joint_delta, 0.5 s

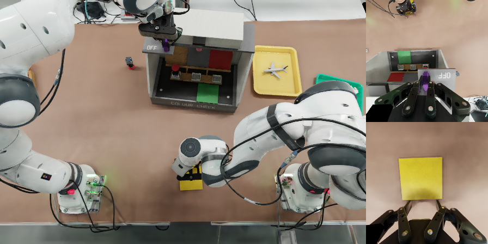R joints 69 26 11 -130 -13 156 -92, 71 -2 5, 0 0 -100, -5 100 0, 70. L joints -19 18 -31 -81 11 98 139, 486 90 389, 1 -1 -100, 16 99 -1, 15. Camera -88 16 1042, 35 1 -94, 0 -100 -1

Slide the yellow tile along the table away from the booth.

R500500501500499500501499 L500500500500500500500485
